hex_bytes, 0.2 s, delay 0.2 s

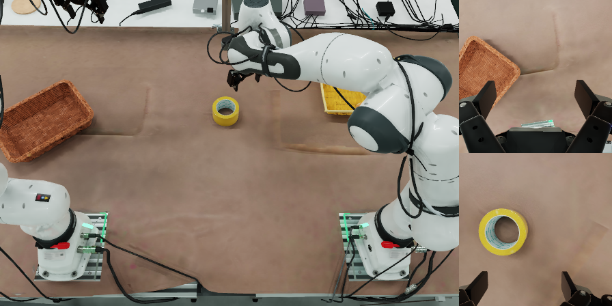R 81 931 747, -2 100 1, 88 1 48, 88. L -415 699 803, -1 100 2, 98 1 -19, 88. Camera 1129, 2 89 45, 100 -2 0

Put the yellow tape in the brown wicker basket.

7269866BB7FE7F67FC001800800800800800800000
